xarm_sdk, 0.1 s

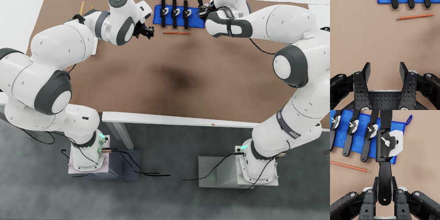R 617 -135 136, 40 18 -90, 27 -96 -7, 24. L 462 174 157, 31 -16 -94, -13 -98 12, 57. Camera -299 25 1114, 37 2 -93, 7 -100 1
right.set_servo_cartesian([617.4, -135.2, 136.4, -175.4, -25.5, 13.9])
right.set_gripper_position(230)
left.set_servo_cartesian([462.1, 173.5, 157.4, 172.5, -18.7, -4.9])
left.set_gripper_position(551)

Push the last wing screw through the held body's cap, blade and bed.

right.set_servo_cartesian([667.1, -112.1, 109.4, -178.8, -25.3, 8.3])
right.set_gripper_position(0)
left.set_servo_cartesian([462.1, 173.6, 157.2, 172.5, -18.7, -4.8])
